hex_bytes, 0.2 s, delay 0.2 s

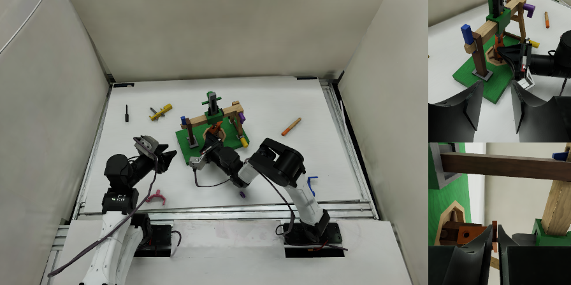R -52 870 576, -64 9 76, -7 -100 6, 6. L -176 729 429, 62 8 78, 79 -1 -62, 36. Camera 964, -2 85 53, 100 3 0

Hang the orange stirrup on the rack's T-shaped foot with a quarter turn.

7F17E57B77FD9527E2FFF80080080080080080098F
